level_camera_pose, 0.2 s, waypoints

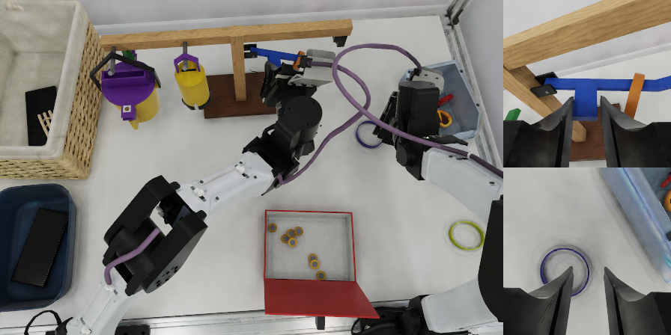R 305 756 357, 23 70 68, 95 -1 -31, 29. L 44 631 432, -9 -1 100, 94 34 9, 25. Camera 811, -1 94 33, 100 1 0
R576689339523570568595499469029 L511658358491499600594534509025

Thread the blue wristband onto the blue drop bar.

R575695339520571567596500471030 L511658358491499600594534509000
